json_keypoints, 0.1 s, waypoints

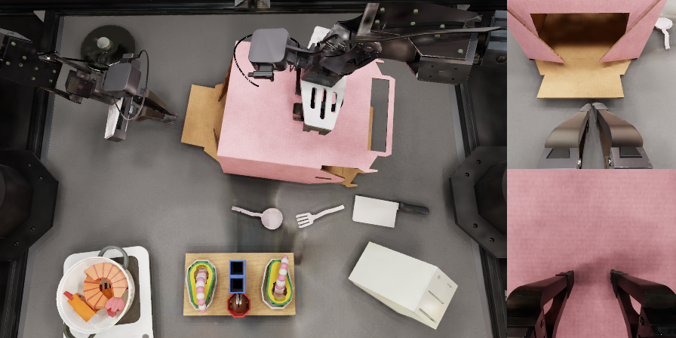R 141 -78 136, 4 26 -96, 99 -13 1, 38. L 166 159 33, -11 -78 -61, -99 14 -1, 0. Camera -107 -8 698, 24 1 -97, -1 -100 -1
{"right": {"points": [135.9, -109.5, 252.1, 112.2, -74.1, 136.3, 169.3, -81.4, 136.7]}, "left": {"points": [179.2, 252.5, 106.5, 156.3, 159.9, 33.0, 176.1, 157.1, 33.1]}}

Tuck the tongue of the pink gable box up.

{"right": {"points": [138.2, -106.5, 240.9, 114.0, -73.9, 124.3, 171.5, -81.6, 124.7]}, "left": {"points": [187.0, 251.4, 101.0, 164.8, 159.0, 27.0, 184.6, 156.3, 27.2]}}
